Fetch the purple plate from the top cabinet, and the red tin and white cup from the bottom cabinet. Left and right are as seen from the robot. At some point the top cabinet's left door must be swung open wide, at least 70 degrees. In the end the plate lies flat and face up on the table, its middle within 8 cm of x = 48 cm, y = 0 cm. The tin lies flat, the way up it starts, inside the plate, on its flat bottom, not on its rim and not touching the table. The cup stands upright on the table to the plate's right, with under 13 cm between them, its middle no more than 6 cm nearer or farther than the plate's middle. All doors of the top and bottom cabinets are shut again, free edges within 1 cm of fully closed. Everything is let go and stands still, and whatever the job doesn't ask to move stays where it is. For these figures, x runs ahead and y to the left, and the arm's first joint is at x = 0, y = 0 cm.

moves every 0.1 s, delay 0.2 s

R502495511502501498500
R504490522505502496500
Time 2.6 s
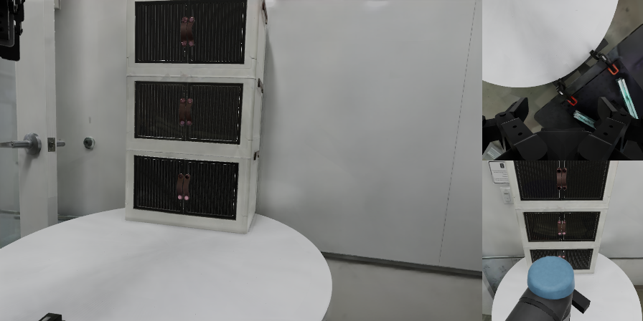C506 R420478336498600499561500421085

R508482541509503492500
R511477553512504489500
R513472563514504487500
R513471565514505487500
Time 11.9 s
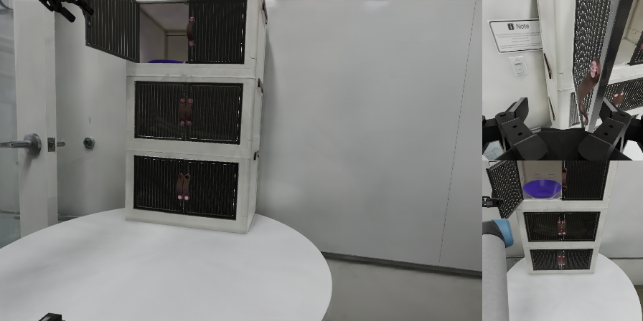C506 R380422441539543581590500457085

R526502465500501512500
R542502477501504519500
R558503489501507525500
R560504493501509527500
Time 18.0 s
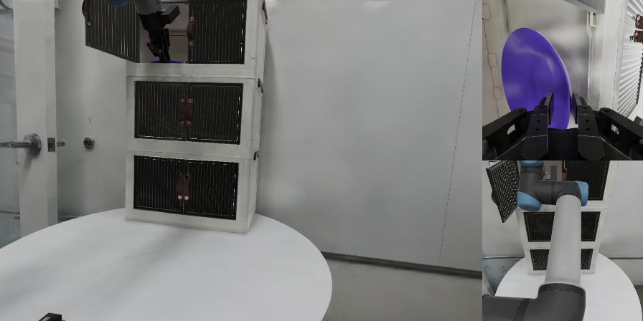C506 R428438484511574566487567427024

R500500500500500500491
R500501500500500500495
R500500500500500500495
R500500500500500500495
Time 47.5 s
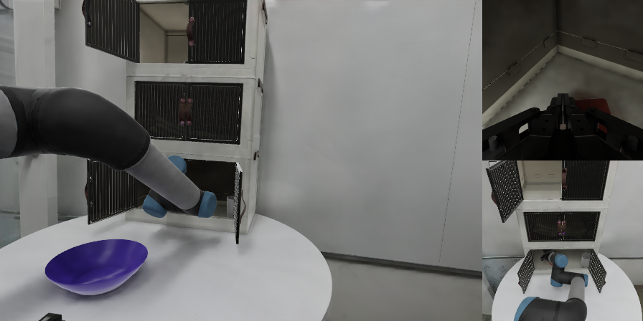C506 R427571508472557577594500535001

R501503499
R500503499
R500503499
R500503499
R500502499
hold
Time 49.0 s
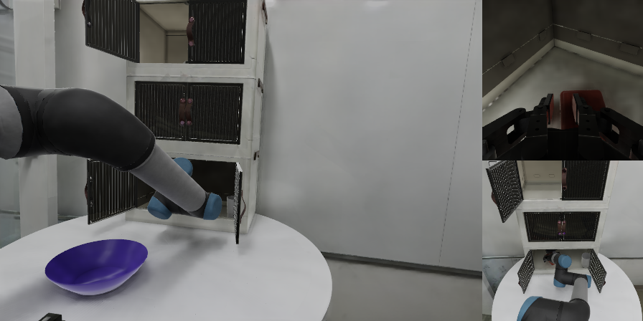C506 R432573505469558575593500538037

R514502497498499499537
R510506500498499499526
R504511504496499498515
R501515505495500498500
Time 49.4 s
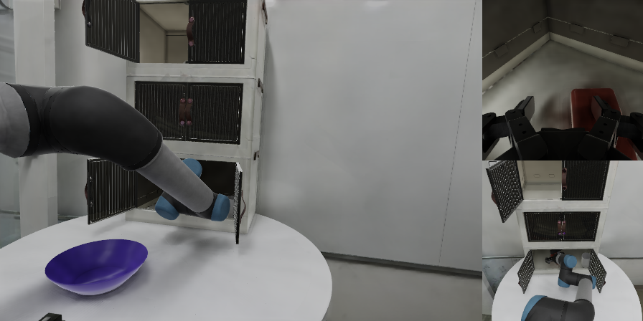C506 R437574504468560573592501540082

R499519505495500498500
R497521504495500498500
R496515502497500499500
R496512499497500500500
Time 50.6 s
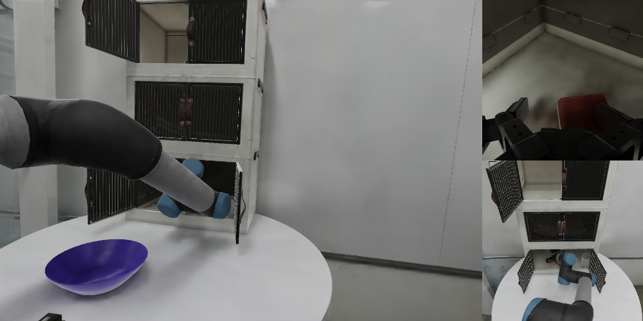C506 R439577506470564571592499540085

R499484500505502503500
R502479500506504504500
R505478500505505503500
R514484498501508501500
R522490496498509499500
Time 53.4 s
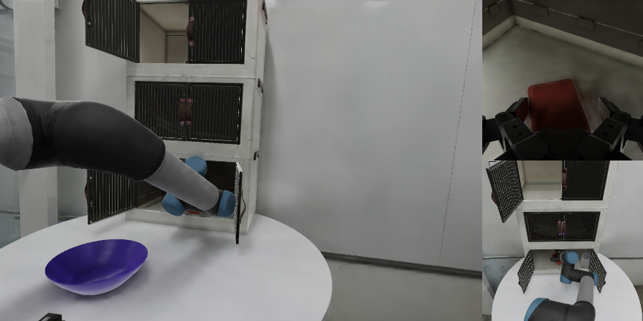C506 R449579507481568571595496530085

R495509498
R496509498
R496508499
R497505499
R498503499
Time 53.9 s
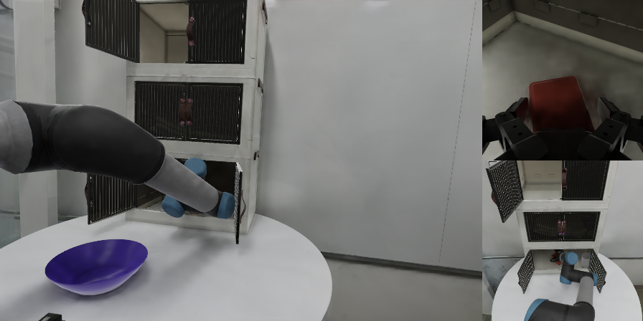C506 R449580507481568571595496530085

R499503499
hold
hold
hold
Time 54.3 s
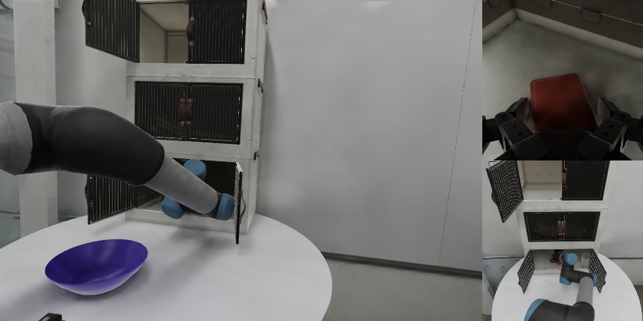C506 R448581507480568570595496530085

hold
R499500500500500500460
R499500500500500500460
R500500500500500500460
R500499500500500500460
R501500500500500500460
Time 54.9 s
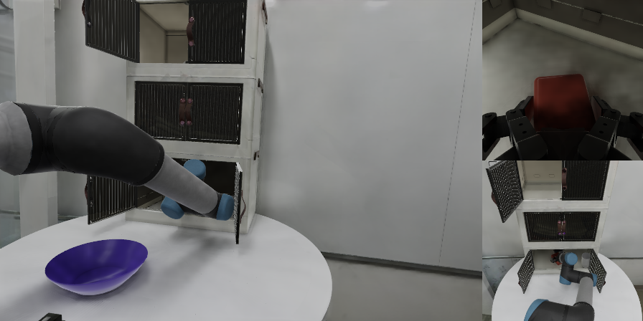C506 R448581507480568570595496530062

R501500500500501500460
R498495498503505501460
R495490496506509502490
R490481494512514504490
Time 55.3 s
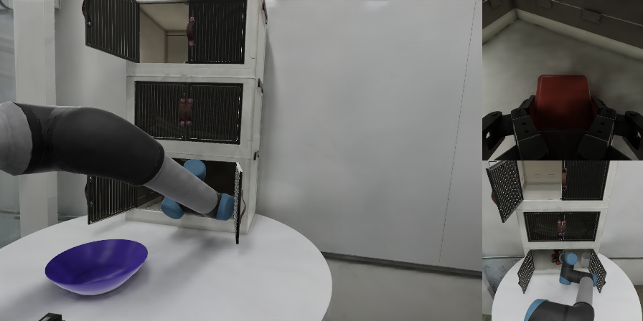C506 R448581506481568571596496528062

R488474494515518505490
R492469489517514505490
R497468486516508504490
R503468481515500503490
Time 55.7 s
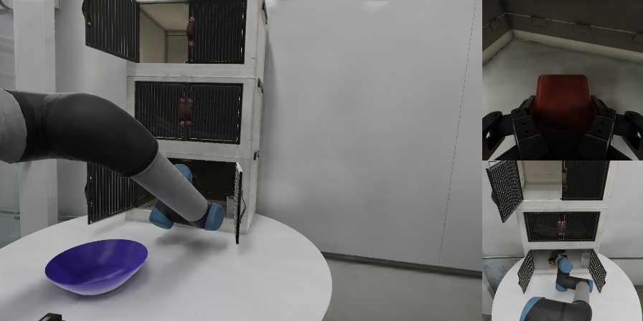C506 R444575503493554584600499509062

R506468479514498502490
R506468473510497501490
R503468468505498500490
R499469461498500499490
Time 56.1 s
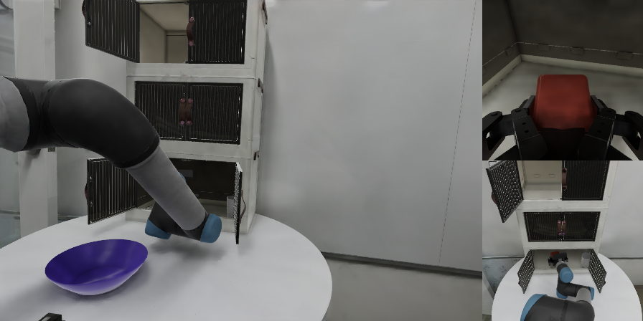C506 R444566495490539592599501510062

R497470457493501498490
R494472451490501498490
R494473448490499498490
R491478440491493498490
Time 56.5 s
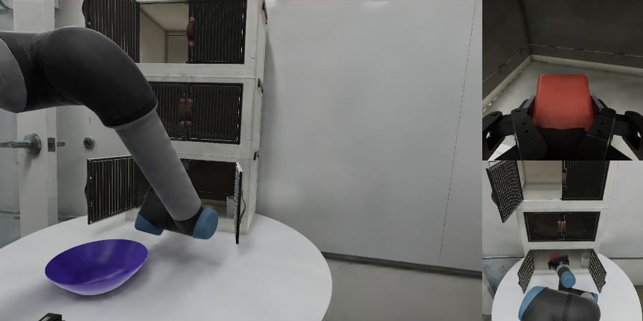C506 R442558479490546588599500511062

R490482435492488497490
R487486429493483497490
R487488428493482497490
R486492427494480497490
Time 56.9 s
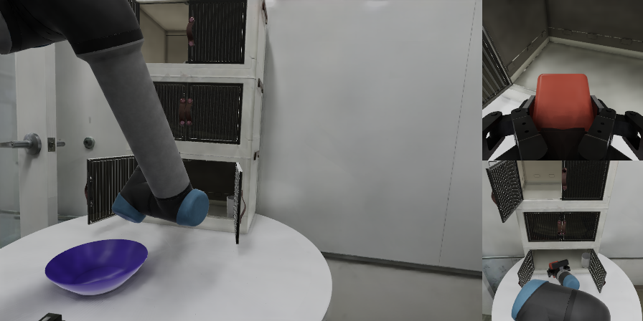C506 R437554455481557580597500524062

R487495427494479497490
R486502427496477497490
R486507428496475497490
R486514429498473497490
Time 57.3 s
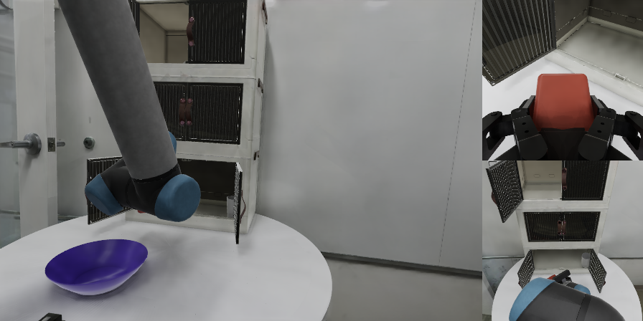C506 R430553427462564567587500549062

R487518430499472498490
R488520433500473498490
R488521435499474498490
R491515451499480498490
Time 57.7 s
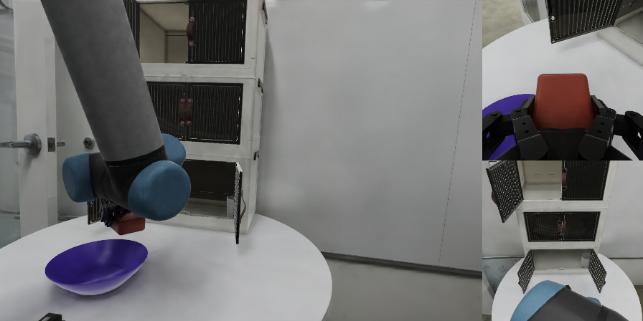C506 R424561401443567548564501576062

R495511464500485499490
R499503484501493499490
R502500494
R503497501
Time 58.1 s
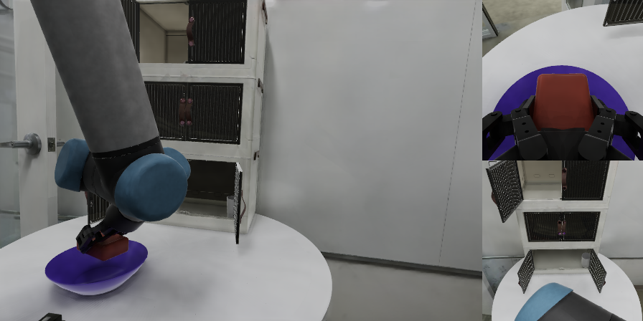C506 R421567386435568534546500589062

R503498501
R502498501
R502498501
R502498501
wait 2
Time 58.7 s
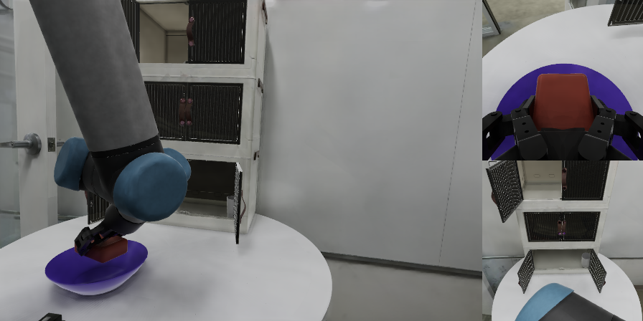C506 R421566386435568534547500588062

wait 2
R499509501
R497519502
R496528502
R495529502
R496526501
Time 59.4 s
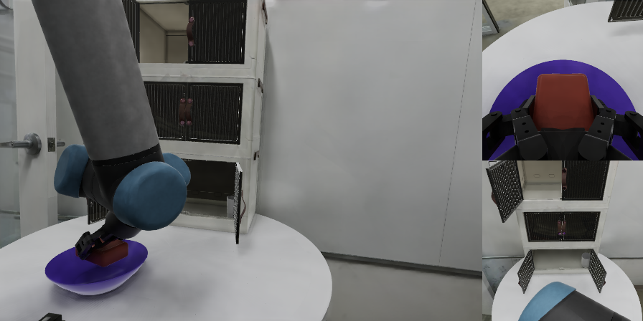C506 R421571386436568535547499588062

R496522501
R497519500
R497518500
R497512500
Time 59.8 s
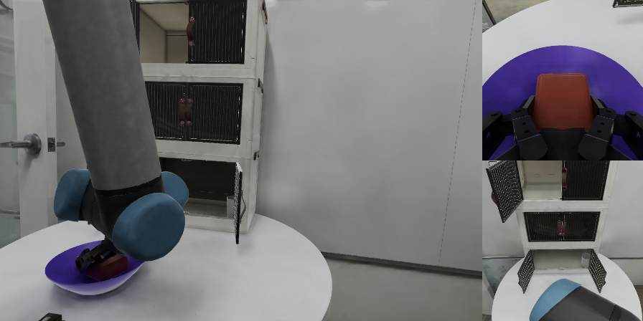C506 R421579387436569535547499588062

R497506500
R497502500
R497502500
R498501500
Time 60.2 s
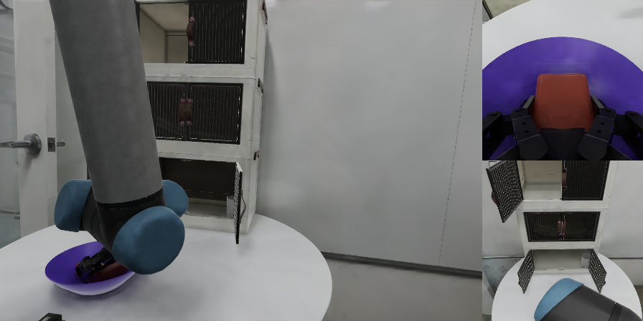C506 R421581387436568535547499588062

hold
hold
hold
R499500500499500501515
R500500499499500501515
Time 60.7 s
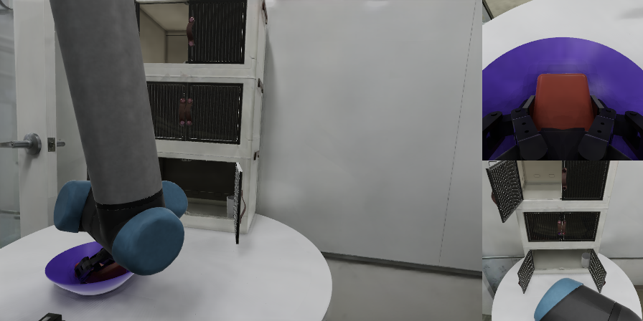C506 R420582387436568534547500588062

R502492498500500500515
R504484497500500500511
R509467497
R514457497500502500500
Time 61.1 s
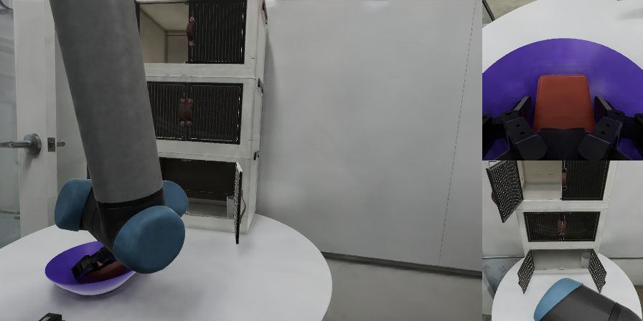C506 R420579386435568534547500588077

R520457508501509499500
R524465518501517500500
R529472533501526501500
R533474540501531501500
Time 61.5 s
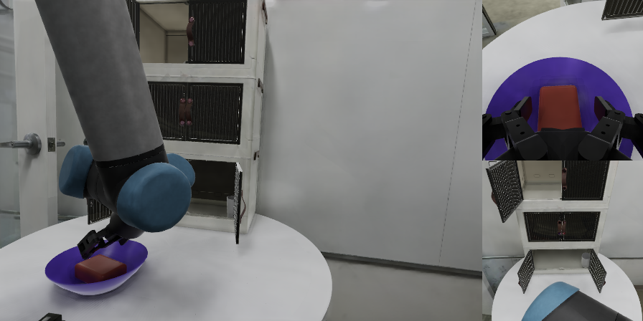C506 R426566389439568540555500584077

R535476546501534501500
R534478546501534501500
R533482546502534501500
R532486546502534501500
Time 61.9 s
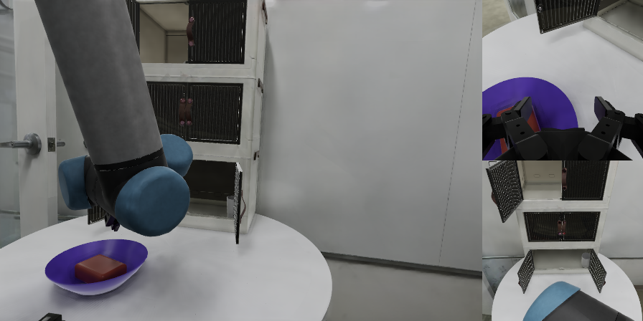C506 R438557405459566563584500555077

R531492546503534501500
R531496547504534500500
R530502546505534499500
R529505546506534498500
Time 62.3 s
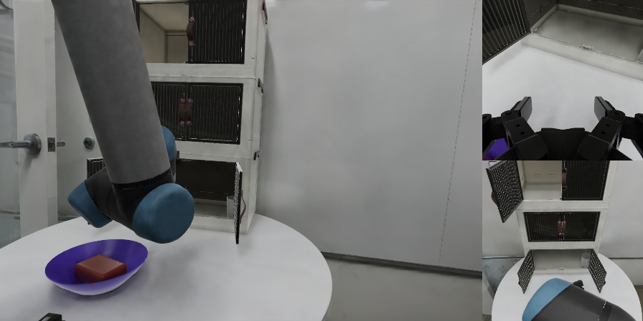C506 R450553422490563577599499514077

R527510546506533497500
R527512547507533497500
R526514546507533497500
R526514545507533497500
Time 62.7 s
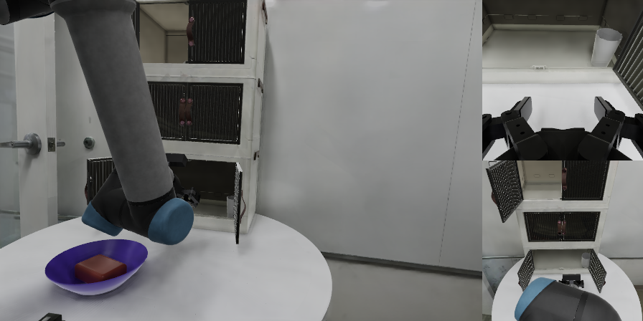C506 R460556440526557578596496471077

R526515545507533497500
R526515545507533497500
R525515543507533497500
R524514541506532497500
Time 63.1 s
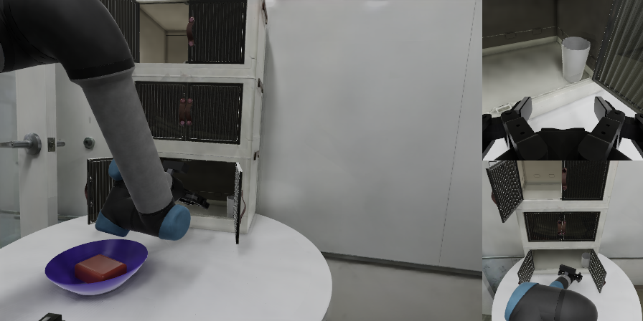C506 R470561457559548565575497434077

R519511532504524497500
R514508523503517498500
R506505510501508499500
R502503504501504500500
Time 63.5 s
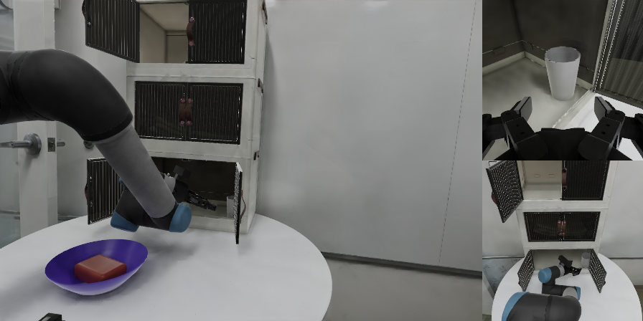C506 R478564469579542545549500413077

hold
hold
hold
R508502505499505501500
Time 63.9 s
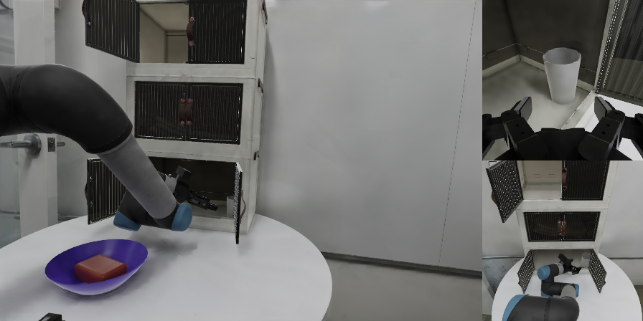C506 R478565471581541542546501411077

R516504512498510503500
R524505518498514504500
R526505519497515504500
R526504515498512503500
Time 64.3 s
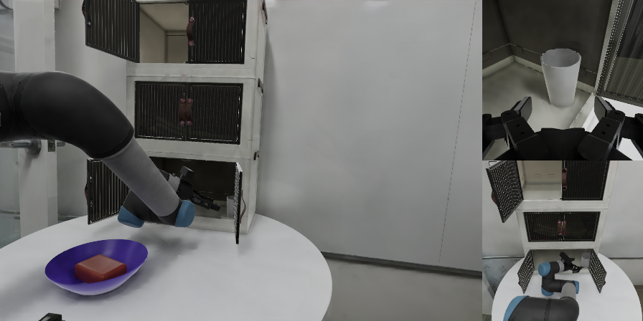C506 R482566474583545533537500407077

R525503510499508502500
R524503505
R523502504
R522502503
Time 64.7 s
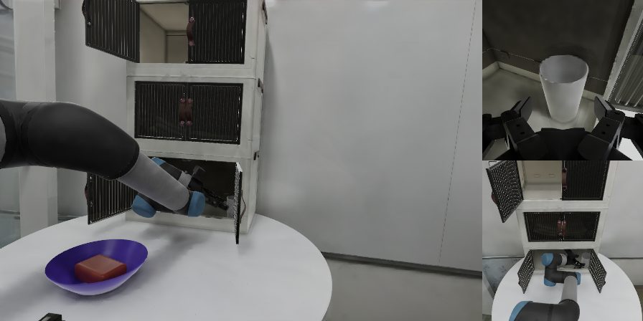C506 R491567479585548523527500404077

R521502504
R515502502
R508501500
R504501498
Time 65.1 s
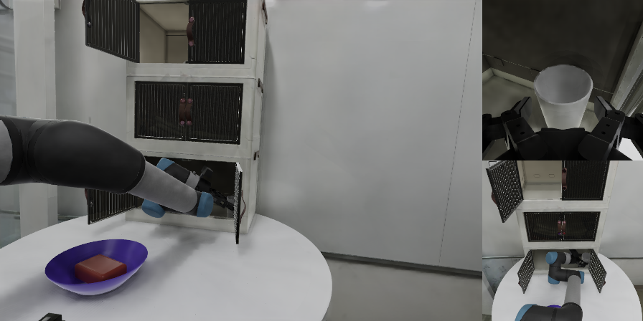C506 R497567481585547523526500404077

R503500499
R503499499
R503499499
R502500499
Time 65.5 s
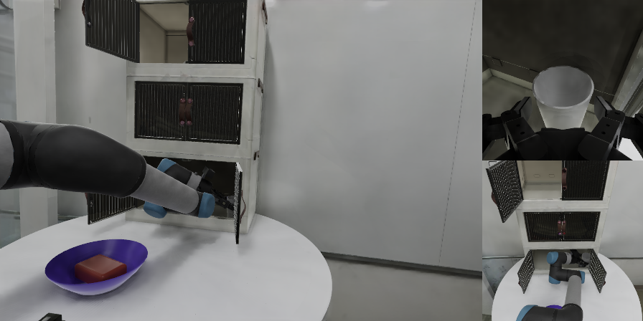C506 R497568481585548523526500404077

R502498500
R501498500
hold
hold
R500498501
R500498501
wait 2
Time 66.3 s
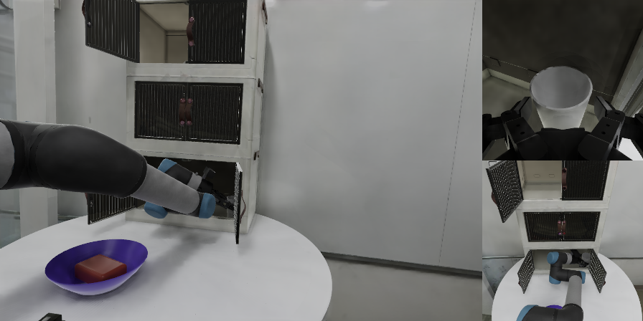C506 R498568481585548523526500403077

hold
R500500500500500500460
R500500500500500500460
R500500500500500500460
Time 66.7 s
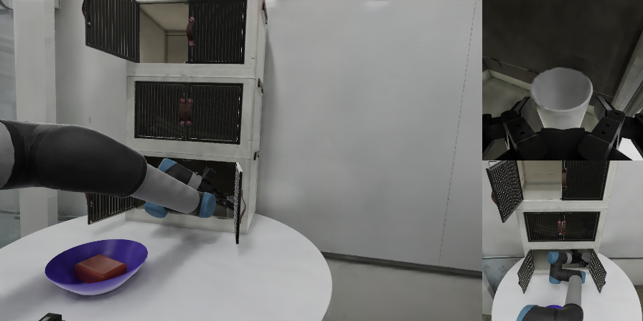C506 R498568481585548523526500403076

R500500500500500500460
R500500500500500500460
R500500500500500500460
R492498499501499497460
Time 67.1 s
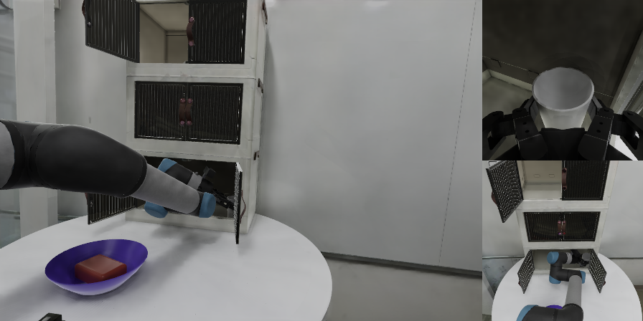C506 R498568481585548523526500403060

R484497499501499494490
R478491497503497490490
R477486497504494487490
R477481495506490484490
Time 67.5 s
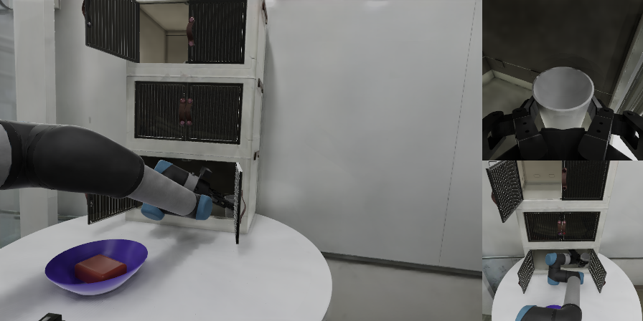C506 R494566480588542525527500404060

R478477495506487482490
R481480487504490487490
R483483480501493493490
R487484469498498502490
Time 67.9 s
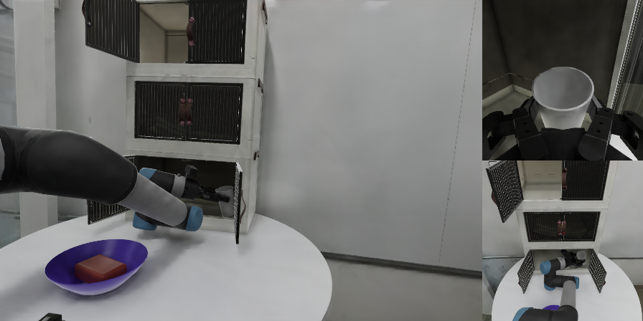C506 R487557478590521539540500408060

R489482463497500507490
R490483453496504510490
R490484448497505510490
R490492437497509509490
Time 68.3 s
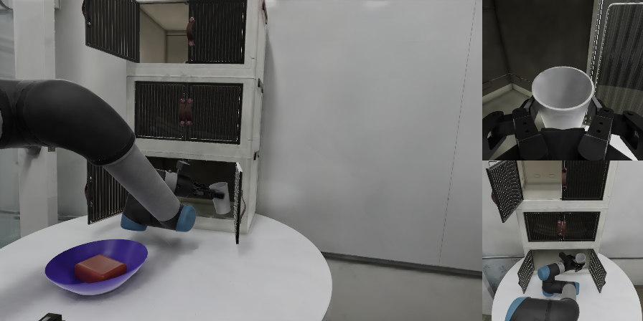C506 R483552464588528539541499409060

R490497430498511509490
R490502423498513508490
R490503422499512508490
R490506423499512506490
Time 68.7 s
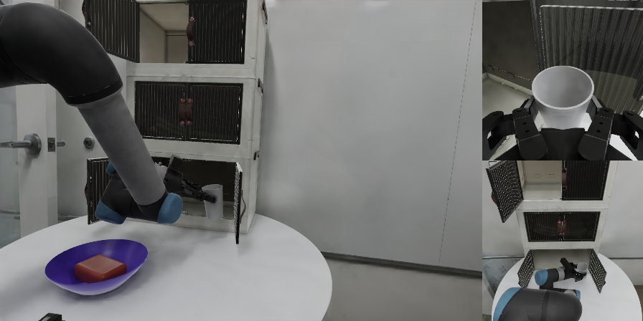C506 R479551439588539526529500404060

R490509423499511506490
R490514424499510504490
R490518425499509503490
R489521429500508501490
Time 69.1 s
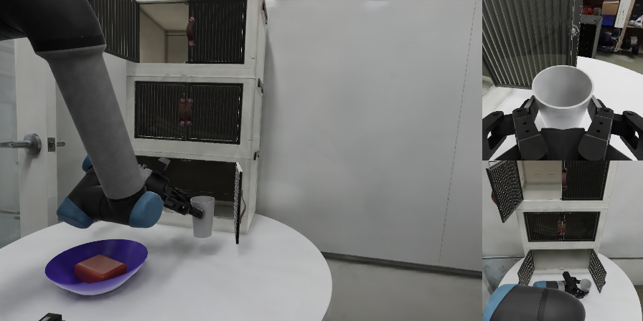C506 R475555411587547513515500401060

R490522432500507500490
R493522451500505500490
R496523467500504500490
R498521486
